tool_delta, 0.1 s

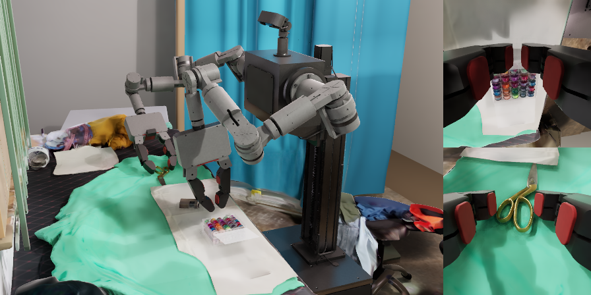R -262 822 1989, 37 61 -70, -88 0 -47, 66. L -23 772 1522, 18 98 -2, 93 -17 33, 27. Camera 849, 0 34 94, 100 0 0

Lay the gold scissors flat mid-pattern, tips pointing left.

R499499500500500500475 L501497519500500499473
